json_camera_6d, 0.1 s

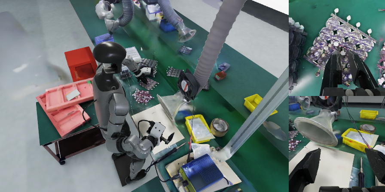R 104 159 836, 63 -38 67, 75 51 -42, 80. L 14 -101 1262, 55 59 58, -10 74 -66, 15. Camera 892, 0 -67 -74
{"right": {"position": [0.104, 0.159, 0.836], "rotation": [0.185, -0.772, -0.608, 0.750, 0.511, -0.420], "gripper": 0.080}, "left": {"position": [0.014, -0.101, 1.262], "rotation": [0.826, -0.311, -0.470, -0.098, 0.742, -0.663], "gripper": 0.015}}

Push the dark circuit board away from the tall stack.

{"right": {"position": [0.104, 0.159, 0.836], "rotation": [0.184, -0.772, -0.609, 0.751, 0.509, -0.419], "gripper": 0.080}, "left": {"position": [0.015, -0.114, 1.250], "rotation": [0.834, -0.304, -0.460, -0.095, 0.742, -0.663], "gripper": 0.016}}
